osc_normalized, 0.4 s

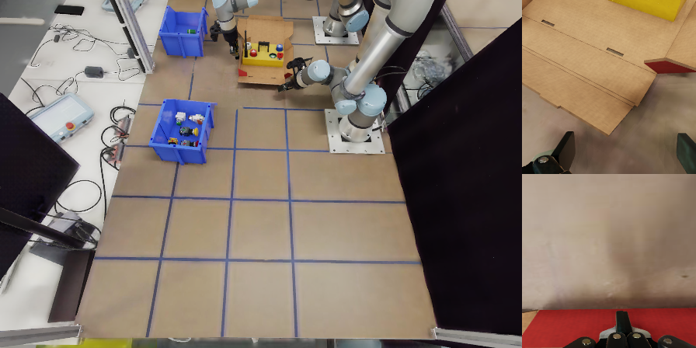R 565 -64 48, -20 1 -98, -4 -100 0, 0. L 309 131 34, 32 -50 -81, -88 -47 -6, 88. Camera 465 1133 1020, -3 -46 -89, -100 -1 3

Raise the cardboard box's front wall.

[0.002, 0.000, 0.001, -0.001, -0.003, -0.001, 1.00, -0.027, -0.100, -0.005, -0.001, -0.006, 0.009, -1.00]
